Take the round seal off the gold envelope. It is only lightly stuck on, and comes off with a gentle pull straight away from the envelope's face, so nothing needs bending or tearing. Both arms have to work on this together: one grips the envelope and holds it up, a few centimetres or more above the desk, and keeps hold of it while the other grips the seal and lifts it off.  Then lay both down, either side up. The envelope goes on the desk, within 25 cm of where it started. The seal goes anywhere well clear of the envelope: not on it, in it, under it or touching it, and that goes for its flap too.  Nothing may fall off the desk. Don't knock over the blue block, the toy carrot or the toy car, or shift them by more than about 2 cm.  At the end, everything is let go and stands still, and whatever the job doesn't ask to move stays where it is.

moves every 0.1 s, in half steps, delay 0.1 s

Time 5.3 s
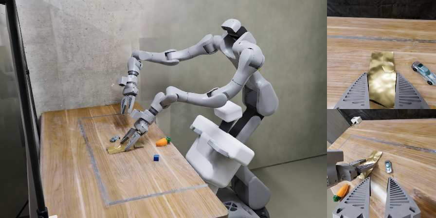C520 R442674707488575435423535554047e515617802 L441706659435569469459501591077e578644677

R497508439 L504432518481528499500
R500508430 L509432529470544500500e519500430
R498506429e489488453 L517442530462552499500e524492406
R498506435e490484458 L520458527464548500500
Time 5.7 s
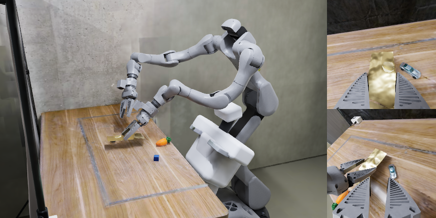C520 R442678694488575435423535554047e514617793 L443692668427565477486519597077e580643668

R493496444 L518464526468542499500
R498496459 L513478522479530499500
R501500473 L507484509487520502500
R498500489 L502492505494510500500
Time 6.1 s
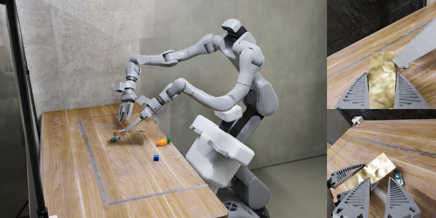C520 R441678686488575435423535554047e513615787 L446688672423562483506533594077e582640657

R498500495 L499496502
L498498506
L502502507
L502502507
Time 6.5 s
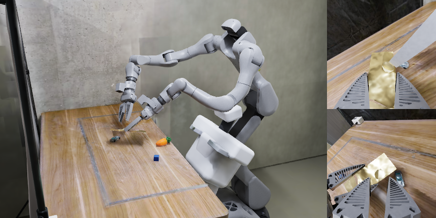C520 R441678685488575435423535554047e513615786 L446687672423561483508536593077e582639654

L502502507
L500502506
L501500504
hold
hold
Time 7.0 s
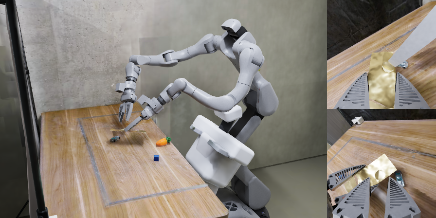C520 R441678685488575435423535554047e513615785 L446687672423562484509535593077e582639654

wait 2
R497504490
R495510479
R496514469501500498500
R496516464
R495514468
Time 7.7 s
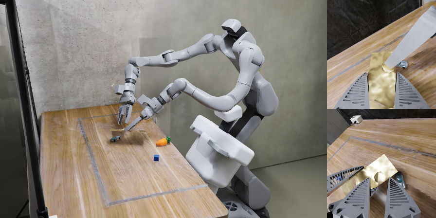C520 R439681681488576436424534555047e513614781 L446687672423562484509535593077e582639654

R497516473
R498516482
R500514487
R501508492
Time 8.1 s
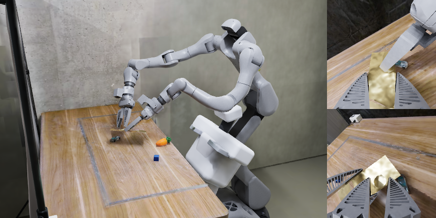C520 R439685677488575435424535554047e513613776 L446687672423562484509535593077e582639654

R500506494
R501502496
hold
hold
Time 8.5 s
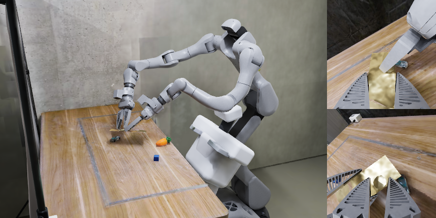C520 R439686677488575435424535554047e514613775 L446687672423562484509535593077e582639654

hold
hold
R501500498502500501480
R500500500502500501480
R503498499501500498491
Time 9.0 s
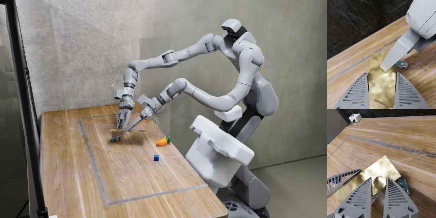C520 R438686677488576436423534555030e514613774 L446687672423562484509535593077e582639654

hold
hold
hold
R502498501
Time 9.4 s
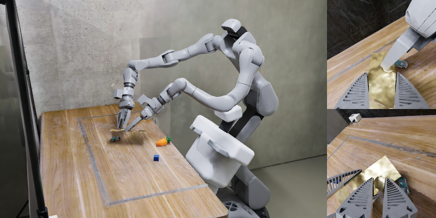C520 R438685677488576436424534555030e514613774 L446687672423562484509535593077e582639654

R502496501
R503488503
R502482507
R501474509
R498470512
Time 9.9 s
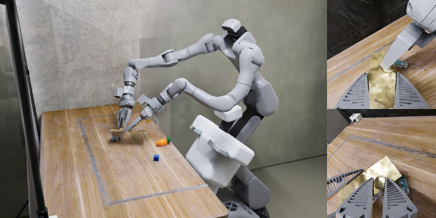C520 R439683677489576436423534554030e513612775 L446687673423562484509535593077e582639654

R498468510
R498472510
R498482506
R497490503
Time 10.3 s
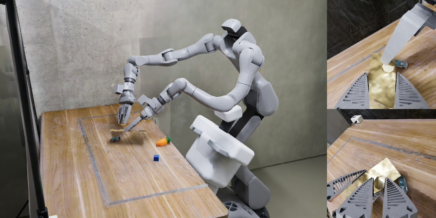C520 R439678679489576436423534554030e512611778 L446687673423562484509535593077e582639654

R497494501
R497496501
hold
hold
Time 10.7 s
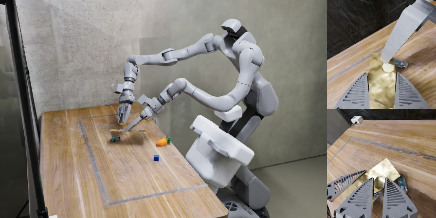C520 R439678679488576436424534555030e512612780 L446687673423562484509535593077e582640655

hold
R505502521502500505500 L494504481510490502500
R508502541505498508500 L490506464519480501500
R519528575511498510500 L489534449532466499500
R523542594512498513500 L485556448543458499500
R526570593513498516500 L491576467540462500500
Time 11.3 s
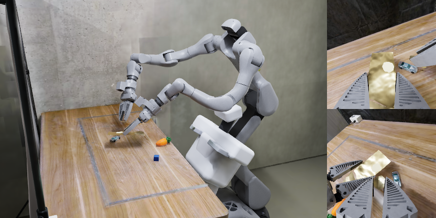C520 R441678690482577439420525555030e514617790 L443691661426564480487515598077e582642660

R523590583515498516500 L493582489534470500500
R517596557512498513500e532536559 L501574498520484499500
R509596539510498512500e529530538 L502558501506496500500
R505580521506500507500 L501540503
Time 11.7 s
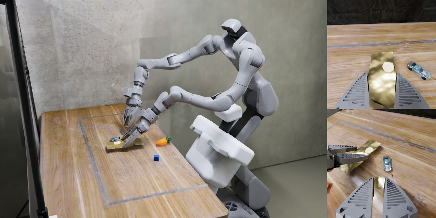C520 R443695702475580446418512556030e520624802 L441703659428567481474500597077e583644666

R507568511 L504530499
R504550506 L503516497
R504534501 L503510497
R504520499 L503506497
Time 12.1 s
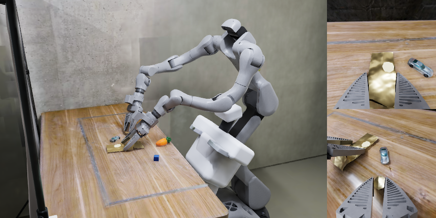C520 R444703704474580446418511556030e522627803 L441706659428567481475500597077e584645666

R504512499 L503506499
R504510501 L503506499
R504508501 L501504496
R504508501 L501502496
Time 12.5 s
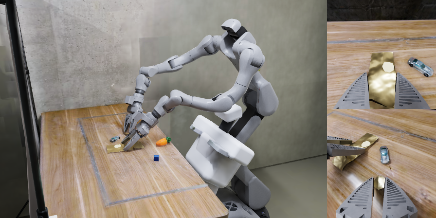C520 R444704703474580446418511556030e523628803 L442707659428567481475500597077e584645666

R504508501
R502506501
hold
hold
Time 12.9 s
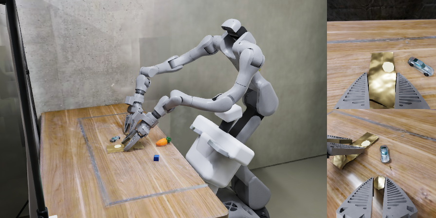C520 R444705704474581447418511556030e523628803 L442707659428567481475500597077e584645665

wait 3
R500500500500500500521 L500500500500500500525
R500500500500500500521 L500500500500500500525
R500500500500500500513 L500500500500500500517
hold
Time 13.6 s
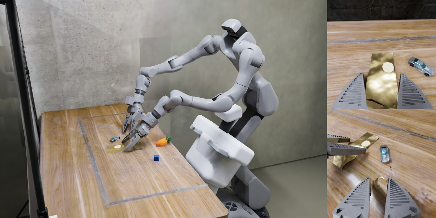C520 R444705704474581447418511556049e523628803 L442707659428567481475500597100e584645665

hold
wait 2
R500486500499496504500 L502486501
R501472503500494506500 L502472501499500502500
R504452512500490511500 L510450502499500504500
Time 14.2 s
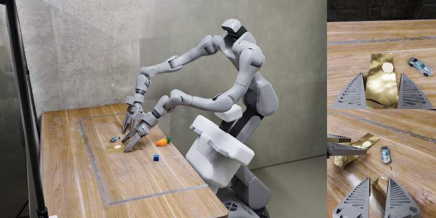C520 R445703703474580446416509554049e523627806 L442704660428567481475501597100e585645666

R505440521500488513500 L521440501498498506500
R507438534500488513500 L531442507500498506500
R510444542500488513500 L540450513500500506500
R508462537498490510500 L536468513
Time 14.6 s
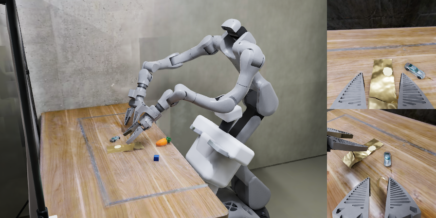C520 R448692708473577443411503546049e524624814 L447692660425563479474502597100e589648667

R503476527499494508500 L528484510
R499486515 L514494507
R498492506 L504498508
R496494501 L502500507
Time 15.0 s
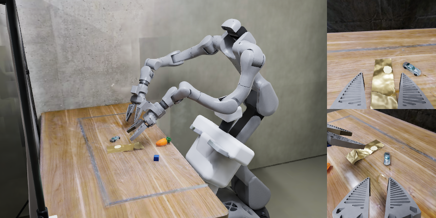C520 R449690711472576442410500543049e525622820 L450690660425562479474502597100e592650668

R496494501 L502500507
R496492501 L500500506
R496492501 L500500506
R497496501 L500500506
hold
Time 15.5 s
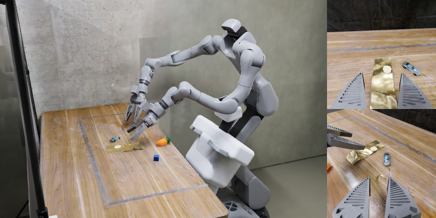C520 R448689711472576442410500543049e525622820 L450691661425563479475502597100e592650668

hold
hold
hold
hold
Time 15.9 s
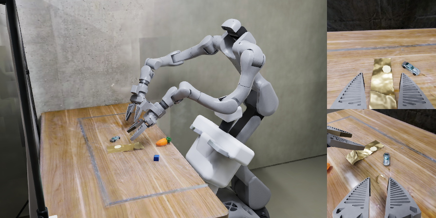C520 R448689712472576442410500543049e525622820 L450691661425563480475501597100e592650668

hold
hold
hold
hold
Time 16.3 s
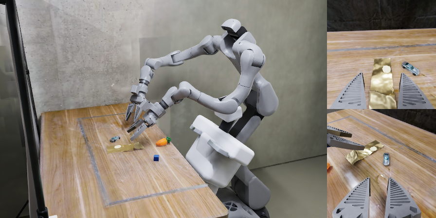C520 R448689712472576442410500543049e525622820 L450691661425563480475501597100e592650668

hold
hold
hold
hold
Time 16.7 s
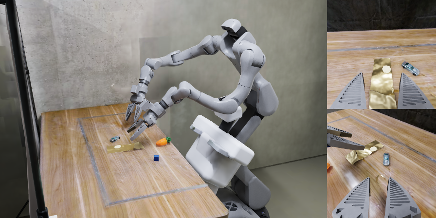C520 R448689712472576442410500543049e525622820 L450691661425563480475501597100e592650668

hold
hold
hold
hold
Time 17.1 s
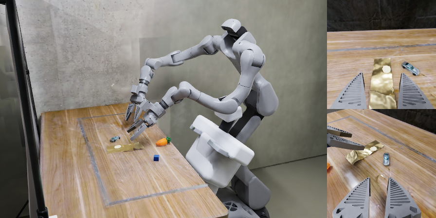C520 R448689712472576442410500543049e525622820 L450691661425563480475501597100e592650668

done
